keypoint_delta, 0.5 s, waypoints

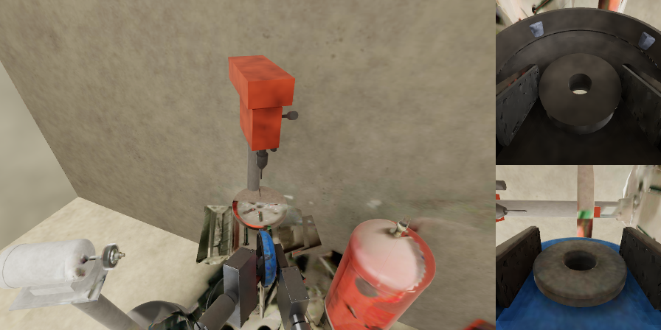R 91 639 417, -17 1 98, 1 100 -1, 61. L 51 638 407, 50 32 80, -2 -93 38, 61. Base. Camera 1692, 0 59 81, 100 0 0

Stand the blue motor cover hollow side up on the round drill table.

R500496501503465499501531500 L498508499499519493496489504 B500500500
